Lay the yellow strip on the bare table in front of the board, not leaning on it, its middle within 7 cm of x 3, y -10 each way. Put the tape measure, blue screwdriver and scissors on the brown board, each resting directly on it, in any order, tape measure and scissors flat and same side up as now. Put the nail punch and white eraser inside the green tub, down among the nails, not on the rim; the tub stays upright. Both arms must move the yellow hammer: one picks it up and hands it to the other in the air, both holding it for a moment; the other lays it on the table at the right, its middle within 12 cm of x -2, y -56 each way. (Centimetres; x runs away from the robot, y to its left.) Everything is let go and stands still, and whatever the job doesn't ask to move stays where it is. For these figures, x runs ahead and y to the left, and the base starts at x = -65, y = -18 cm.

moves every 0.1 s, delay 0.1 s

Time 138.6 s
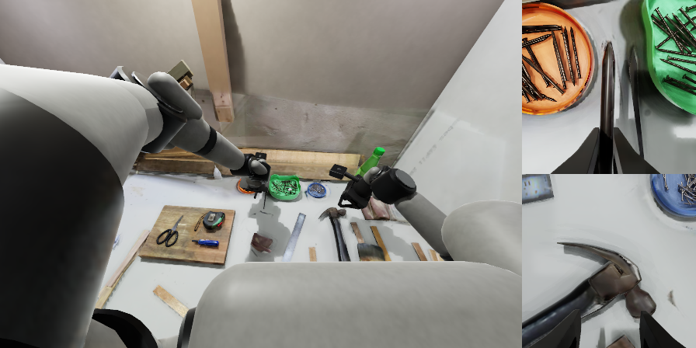C546 R574630339475595520561499579034e611588251 L501638363510590542597500477008e466528303

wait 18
L506498503500504500500
L513498506500509500500
L526497511501517500500
L534496515501522500500e511507505
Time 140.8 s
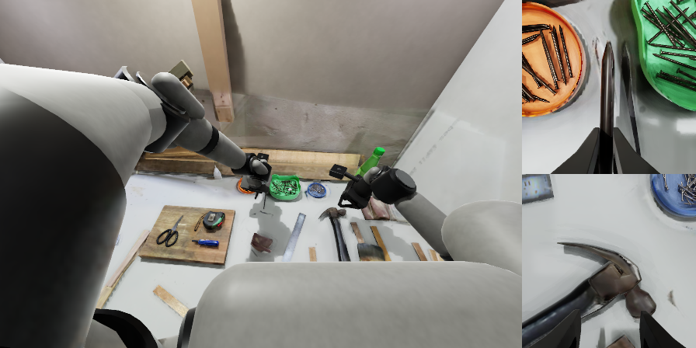C546 R574630339475595520561499579034e611588251 L504639364514591539594500466008e469528303

L540496517501526499500e515509505
L542497518500526497500
L539500514499526499500
L540499513500525499500
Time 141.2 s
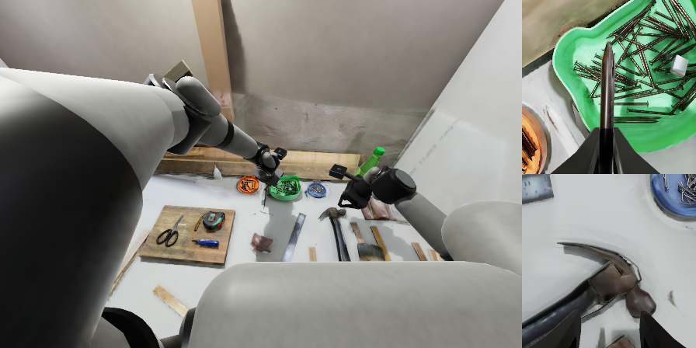C546 R574630339475595520561499579034e611588251 L519637371528590532575501434008e476531305

L532499509500519500500
L523500505499513500500
L512501501499507500500
L504501500
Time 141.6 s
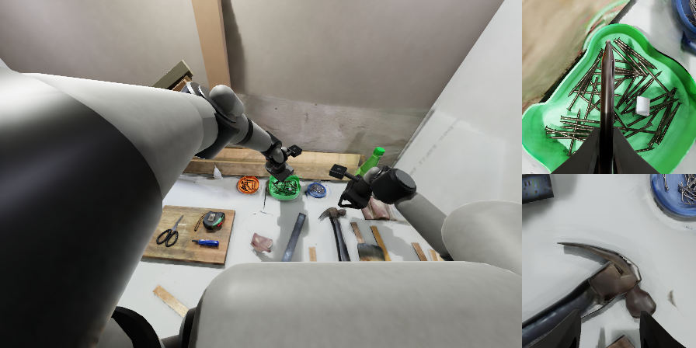C546 R574630339475595520561499579034e611588251 L529636375534590527561501421008e484533305

hold
Le496502501
Le496502501
L502499501
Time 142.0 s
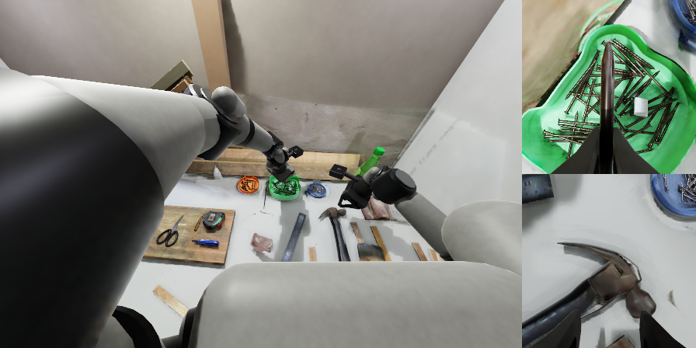C546 R574630339475595520561499579034e611588251 L529637374533591526560501420008e484533306

hold
hold
hold
hold
hold
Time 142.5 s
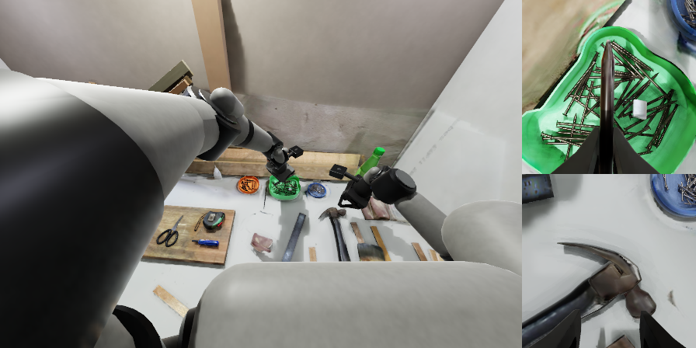C546 R574630339475595520561499579034e611588251 L529637374534591526560501420008e484534306

hold
hold
hold
L500506499
L501512499500501500500
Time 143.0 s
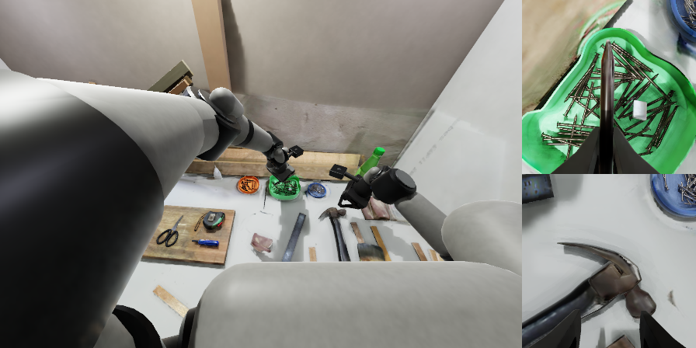C546 R574630339475595520561499579034e611588251 L529638374533591526560501420008e484535306

L501517499
L504517499
L505515498
L504512498
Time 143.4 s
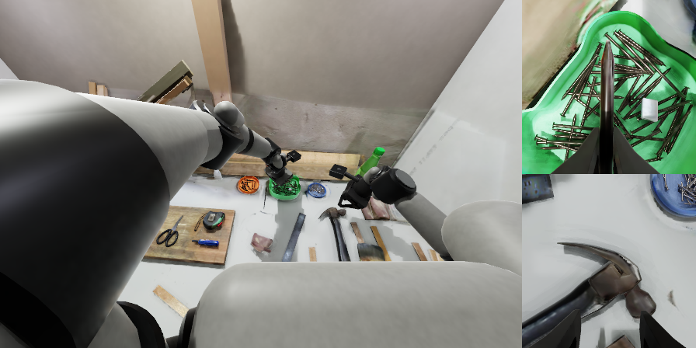C546 R574630339475595520561499579034e611588251 L528645374533591525560500420008e485540306

L503510500
L503509500
L503506499
L504501499
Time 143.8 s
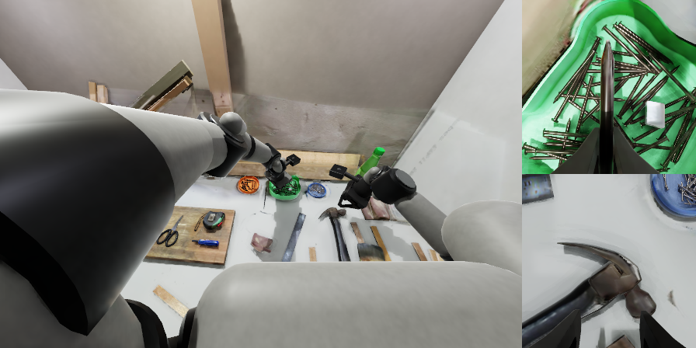C546 R574630339475595520561499579034e611588251 L528649374533591525560500420008e486543306

L503498501
L503498501
L502498501
L503498501
L502498501
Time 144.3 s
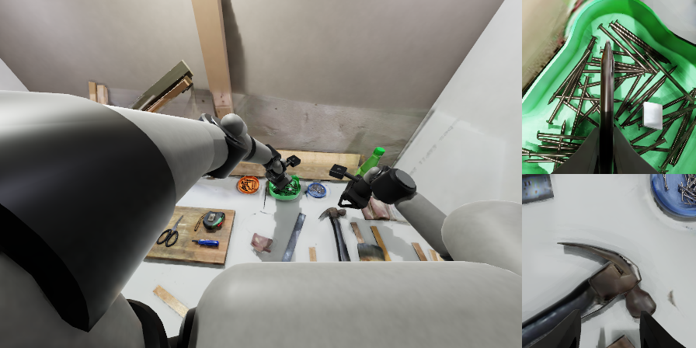C546 R574630339475595520561499579034e611588251 L528649374533591525560500420008e486543306

L501498500
hold
hold
L499499500500500500518
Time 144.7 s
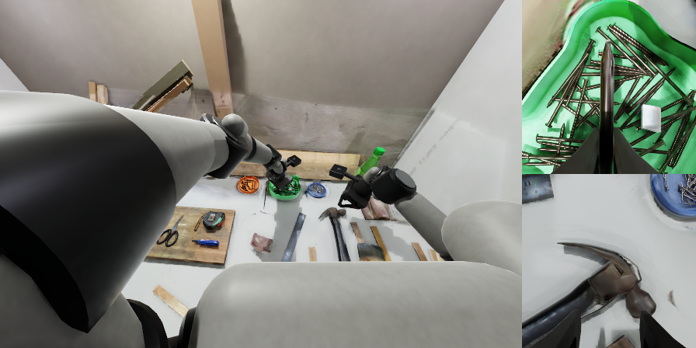C546 R574630339475595520561499579034e611588251 L529648374534591525559500420008e486543306

L500499500500500500518
L500499500500500500513
hold
hold
